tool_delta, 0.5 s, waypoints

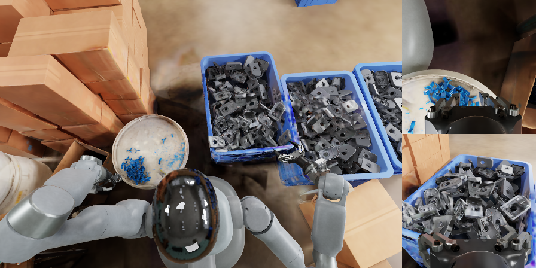R 407 938 273, -36 57 74, 90 0 44, 97. L -450 1008 109, 0 100 1, -100 0 9, 34. Camera 1153, -1 94 34, 100 1 0

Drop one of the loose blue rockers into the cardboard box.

L376352561501502519499
